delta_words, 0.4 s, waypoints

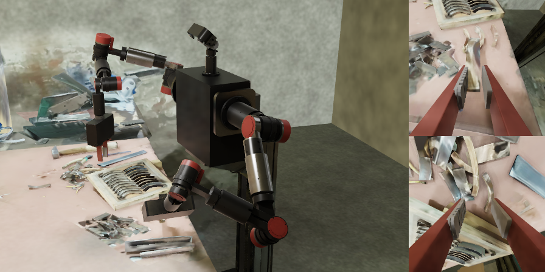R -404 730 1764, -1 100 2, 30 -1 96, 34. L -131 751 1321, -22 64 73, 96 0 29, 16. Base. Head -9 49. Camera 814, 0 34 94, 100 0 0

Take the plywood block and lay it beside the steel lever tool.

R right 1 down 14 away 32 tipnear 1 ccw 8 tipright 1 L right 0 close 16 B500500500 E500499
